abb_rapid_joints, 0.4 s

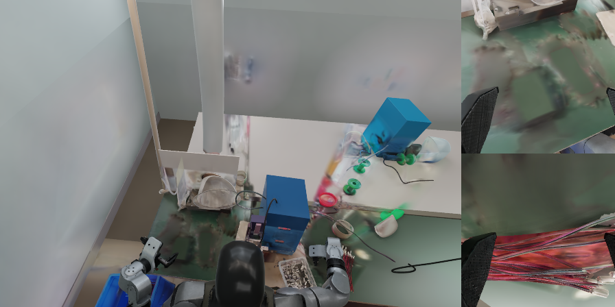R joints -33 -67 36 37 -26 0 66, 224 -408 18, -4 -28 -96, 99 -14 0, 82. L joints 22 40 71 -47 -21 71 -81, 163 269 188, 73 -36 -59, -41 -91 5, 82. Camera -101 33 1047, 66 4 -75, 9 -100 3
T_ROB_R: MoveAbsJ [-32.9,-67.0,35.9,36.6,-25.8,0.4,66.0], vmax, fine, tool0;
T_ROB_R: g_MoveTo 81.6;
T_ROB_L: MoveAbsJ [22.4,39.9,71.3,-47.4,-20.7,70.6,-80.6], vmax, fine, tool0;
T_ROB_L: g_MoveTo 82.2;

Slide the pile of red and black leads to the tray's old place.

T_ROB_R: MoveAbsJ [-33.0,-67.0,36.7,37.7,-26.9,-0.4,65.5], vmax, fine, tool0;
T_ROB_R: g_MoveTo 82.2;
